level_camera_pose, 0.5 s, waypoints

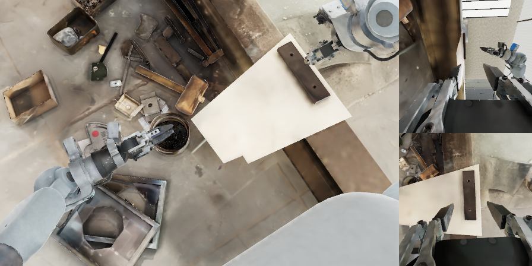R 275 854 447, -14 96 23, 86 0 51, 67. L -74 947 294, 88 1 47, 1 -100 0, 43. Camera 1201, 0 96 29, 100 0 0
R569713362486596523586500551067 L481737323588501547501400500043

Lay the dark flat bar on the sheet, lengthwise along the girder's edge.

done
